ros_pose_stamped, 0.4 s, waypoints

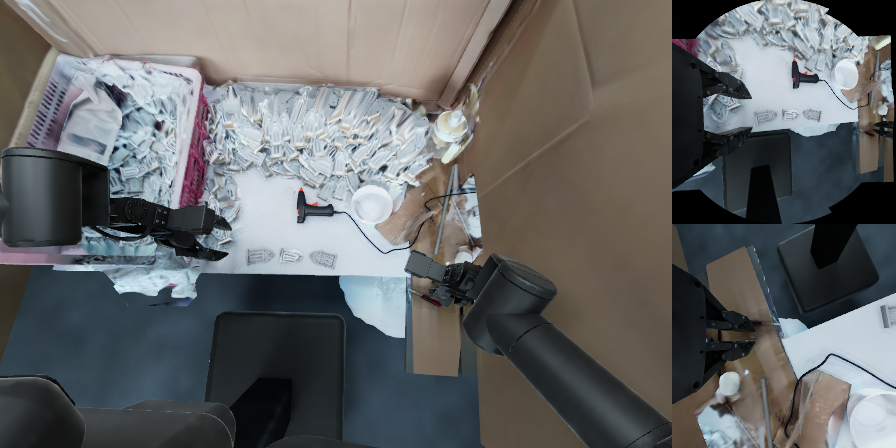R 253 -498 42, 0 0 -100, 94 -35 0, 18. L 320 39 132, 1 -37 -93, -100 -2 -1, 56. Camera 200 -234 802, 26 1 -97, 6 -100 0
right_pose: {position: {x: 0.2528, y: -0.4982, z: 0.0422}, orientation: {x: -0.821, y: -0.571, z: 0.003, w: 0.000}}
right_gripper: {position: 0.0180}
left_pose: {position: {x: 0.3198, y: 0.0392, z: 0.1325}, orientation: {x: 0.700, y: -0.689, z: 0.136, w: 0.130}}
left_gripper: {position: 0.0565}

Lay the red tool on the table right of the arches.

right_pose: {position: {x: 0.2159, y: -0.4955, z: 0.0507}, orientation: {x: -0.833, y: -0.554, z: 0.004, w: 0.001}}
right_gripper: {position: 0.0371}
left_gripper: {position: 0.0574}
